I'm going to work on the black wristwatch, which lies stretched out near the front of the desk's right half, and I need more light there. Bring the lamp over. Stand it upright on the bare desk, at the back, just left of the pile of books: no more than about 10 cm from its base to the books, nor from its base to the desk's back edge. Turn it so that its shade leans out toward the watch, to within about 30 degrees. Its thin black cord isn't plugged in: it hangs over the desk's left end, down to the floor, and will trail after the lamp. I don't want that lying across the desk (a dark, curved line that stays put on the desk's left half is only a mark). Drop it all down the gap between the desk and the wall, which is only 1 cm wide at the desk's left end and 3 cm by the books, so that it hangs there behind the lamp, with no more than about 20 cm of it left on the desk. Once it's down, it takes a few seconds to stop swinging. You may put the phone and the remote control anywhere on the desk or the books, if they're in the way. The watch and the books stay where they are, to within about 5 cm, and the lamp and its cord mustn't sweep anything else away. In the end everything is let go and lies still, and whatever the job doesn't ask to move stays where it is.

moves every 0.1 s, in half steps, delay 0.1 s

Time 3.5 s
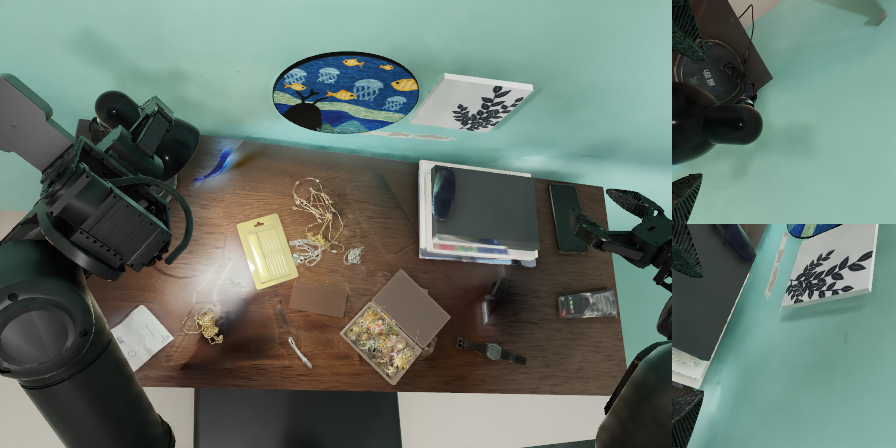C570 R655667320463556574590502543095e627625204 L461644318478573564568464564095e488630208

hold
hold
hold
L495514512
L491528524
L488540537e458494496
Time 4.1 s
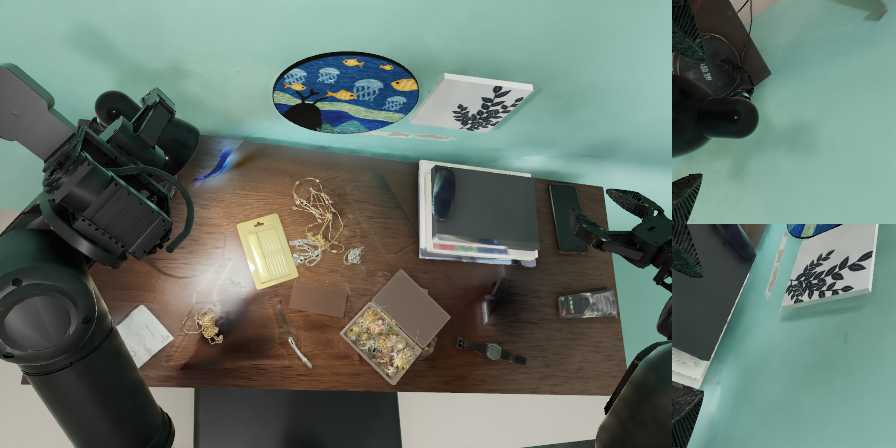C570 R655667320463556574590502543095e627625204 L461646321478573565567464564095e487630210

L488546543e444490497
L488552535
L492546532
L492534530e460490504
L493530526e452488501
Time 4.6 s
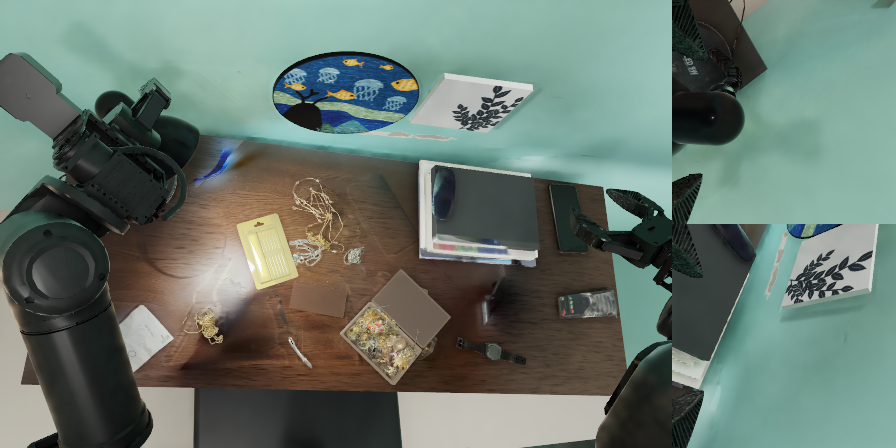C570 R655667320463556574590502543095e627625204 L458656331478573565567463564095e480629212

L497522510
L502510500
hold
hold
L500500498494496504460
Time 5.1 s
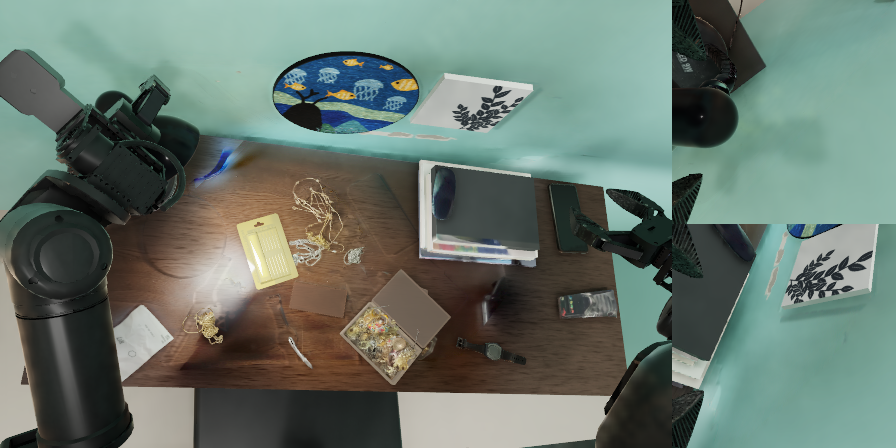C570 R655667320463556574590502543095e627625204 L457659333478573564567464564095e474628212

L500498496488492507460
L506494502494496502460e491498513
L506496506500500500460e486496501
L498502500500500502460
L500504498500500500460
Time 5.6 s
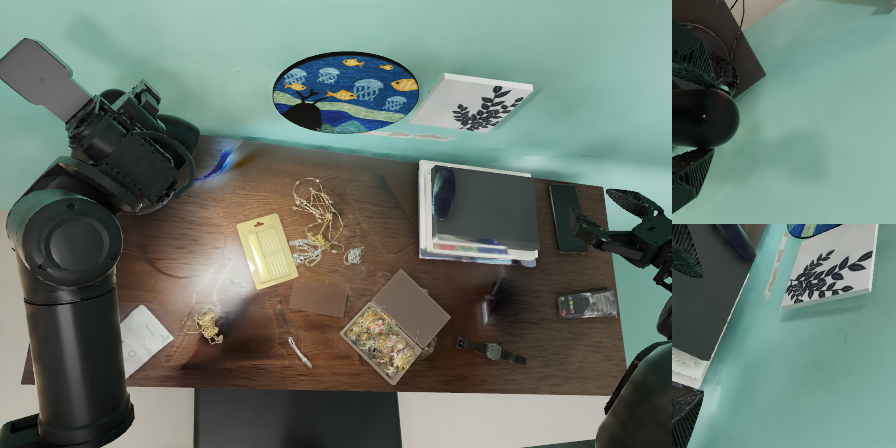C570 R655667320463556574590502543095e627625204 L457658333473575560566469568056e473627214

L498494498500502500460
L496484498498504500460
L492474502500506500490
L484466509502508502460e458484504
L473468513504520502460e430472502
